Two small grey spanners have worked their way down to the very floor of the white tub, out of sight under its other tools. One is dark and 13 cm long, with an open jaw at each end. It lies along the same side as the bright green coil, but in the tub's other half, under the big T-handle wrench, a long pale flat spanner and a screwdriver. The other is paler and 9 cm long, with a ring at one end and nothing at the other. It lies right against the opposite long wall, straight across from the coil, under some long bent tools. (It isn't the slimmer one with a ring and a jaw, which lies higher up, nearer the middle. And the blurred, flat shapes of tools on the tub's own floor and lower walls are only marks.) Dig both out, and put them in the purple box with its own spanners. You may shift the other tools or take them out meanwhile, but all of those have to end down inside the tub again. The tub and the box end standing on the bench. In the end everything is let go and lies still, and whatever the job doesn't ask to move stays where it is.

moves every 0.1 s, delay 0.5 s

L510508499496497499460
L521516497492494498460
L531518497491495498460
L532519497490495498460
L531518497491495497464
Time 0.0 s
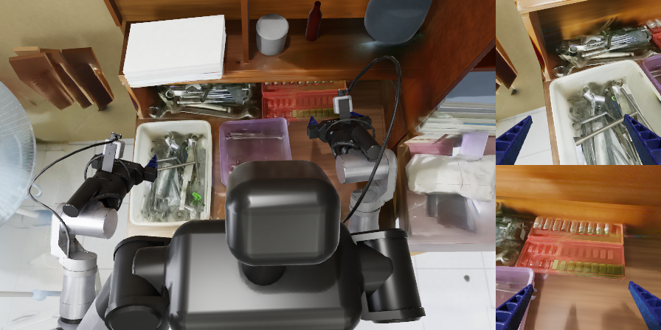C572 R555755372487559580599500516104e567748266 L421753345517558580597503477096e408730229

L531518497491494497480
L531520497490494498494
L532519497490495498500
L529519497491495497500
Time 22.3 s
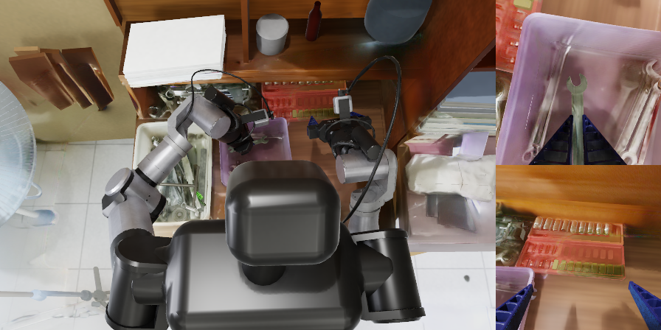C572 R555755372487559580599500516104e567748266 L502790363546588510526497403012e430727306

L500508499
L500507499
L500506499
L500506499
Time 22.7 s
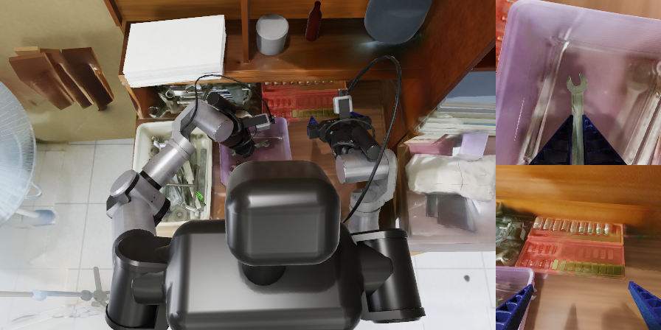C572 R555755372487559580599500516104e567748266 L502796363546588510526497403012e432728305

L500507499
L500506498
L500504499500501500514
L500503499500501500512
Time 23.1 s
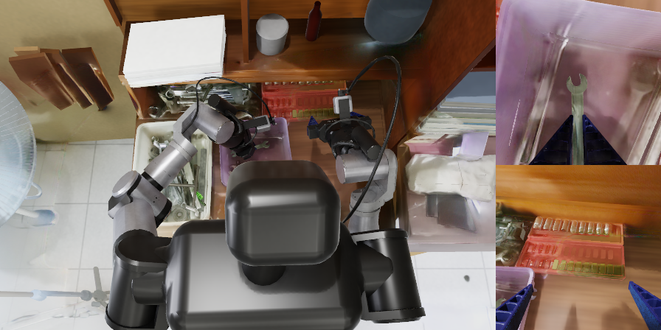C572 R555755372487559580599500516104e567748266 L502797363546588510526497404012e433729305

L500502498499500501509
L501501498
hold
hold
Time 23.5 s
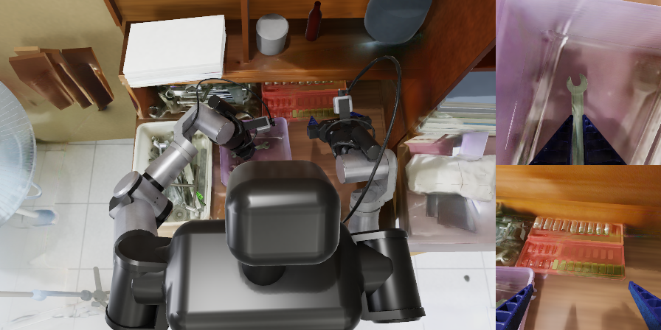C572 R555755372487559580599500516104e567748266 L502799363546588510526497403014e434729305

hold
hold
hold
hold
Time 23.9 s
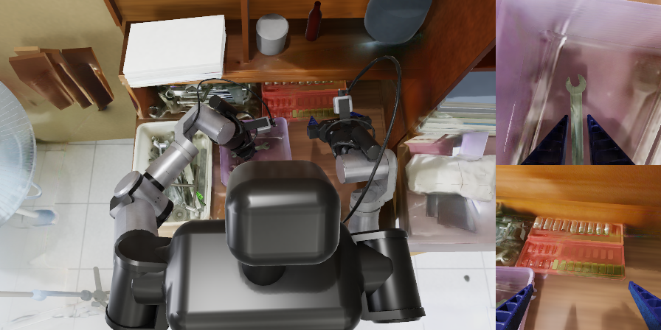C572 R555755372487559580599500516104e567748266 L503799363546588509526497403023e434729305

L497486499500500500477
L495472498500500500477
L487457497501500499490
L479450493
L473460491501497500500
L473471488501494501500
L471484484499488503500
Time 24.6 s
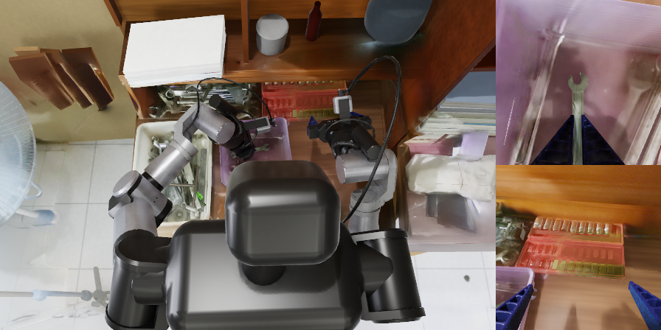C572 R555755372487559580599500516104e567748266 L501795362545589509526496403000e431728305

L470491483499484505500
L482497489500491503500
L482498489500492502500
L473499486499486504500
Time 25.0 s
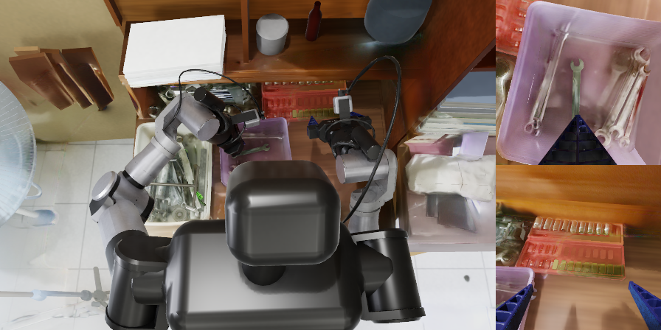C572 R555755372487559580599500516104e567748266 L491778358544589511531497405000e421725303

L478499488499489503500
L480499487500490503500
L471499485499486504500
L478499487499490503500
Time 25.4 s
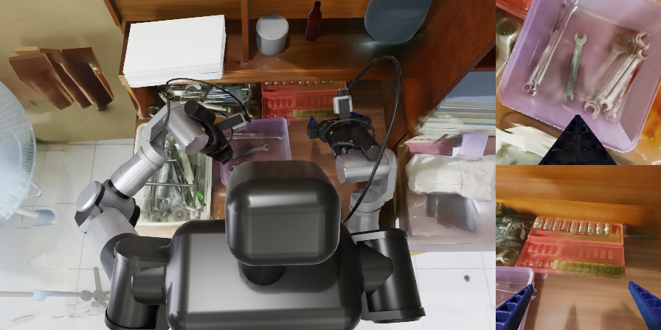C572 R555755372487559580599500516104e567748266 L482776352537591517548497412000e413725297

L478499488500489503500e482490492
L473499484499486504500e478486490
L479500487499491504500
L479500487499490504500
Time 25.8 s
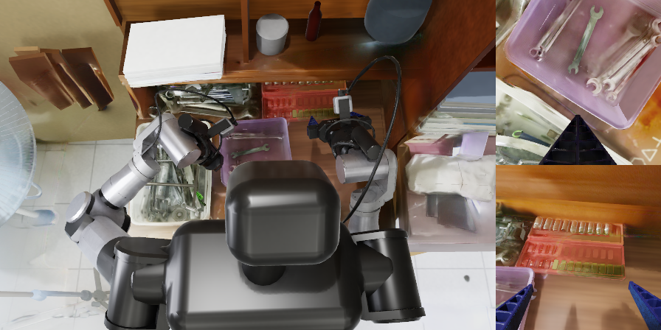C572 R555755372487559580599500516104e567748266 L471776346528594521564498424000e407725291

L472500484499486504500
L478500488500490503500e484486492
L479499487499489503500e483482495
L473499484499486505500
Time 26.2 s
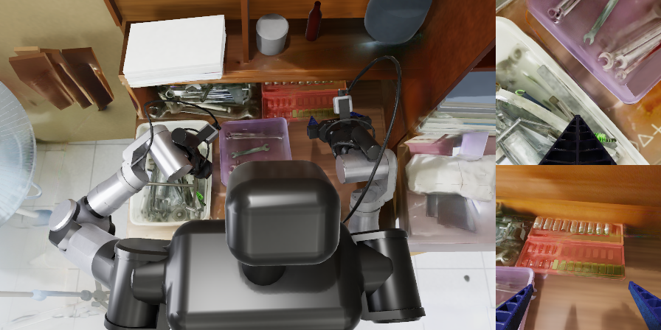C572 R555755372487559580599500516104e567748266 L462776340519595524576501435000e401722286

L479500486499491504500
L479500487499490503500
L472499484499485504500e484479491
L478499487499490503500e485477496
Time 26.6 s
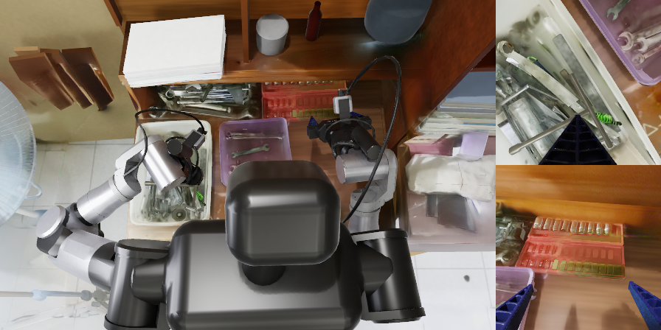C572 R555755372487559580599500516104e567748266 L452776335510596526587504451000e396719282

L479500487499491503500
L473500484499486504500
L478499487499490504500
L479500488499489504500e491480497
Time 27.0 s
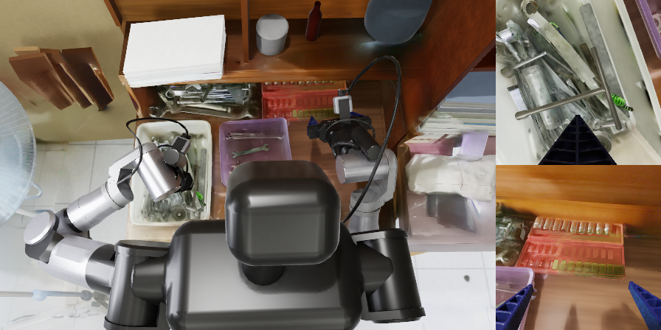C572 R555755372487559580599500516104e567748266 L441776328499597524595509469000e391714278

L473502485499485504500e489476496
L481501489499491503500
L487508491499495502500
L485512493499495503500
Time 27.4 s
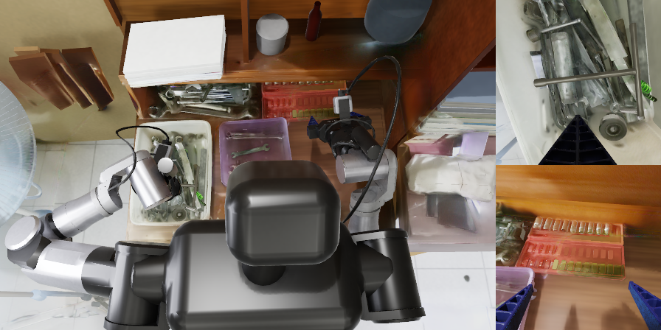C572 R555755372487559580599500516104e567748266 L432776322490597522598513483000e386707274

L485513492499495503500e496492496
L490509495500497501500e497490499
L494508498
L496510499499500501500
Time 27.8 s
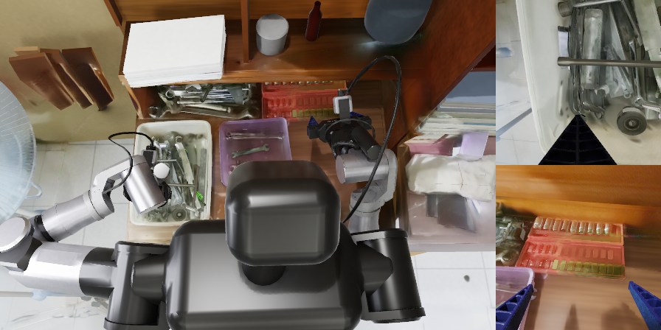C572 R555755372487559580599500516104e567748266 L424777318483597519598518498000e384702272

L497509498
L497507499
L498506499
L498506499500500501500
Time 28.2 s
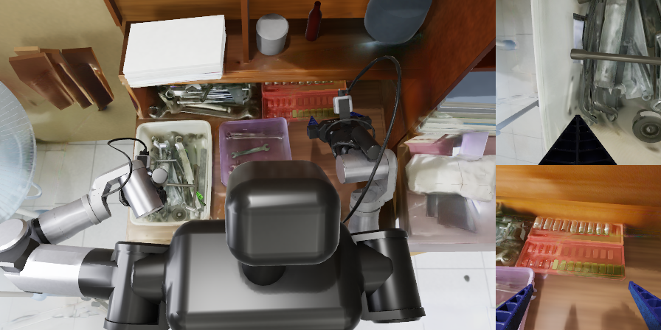C572 R555755372487559580599500516104e567748266 L420782316480596518598520503000e383701270

L499506499
L499505499e500497503
L499505499e499496503
L498502500
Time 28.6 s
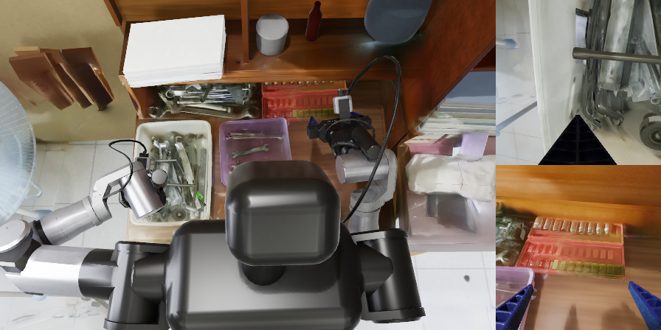C572 R555755372487559580599500516104e567748266 L419785316479596517598521503000e383702270

hold
hold
hold
hold
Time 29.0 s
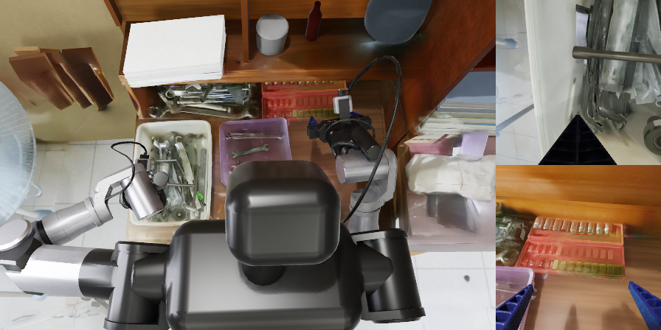C572 R555755372487559580599500516104e567748266 L418787315478596517598522502000e383702270

L499510500
L497520500
L499520497
L500516498
L503514499
L503513499
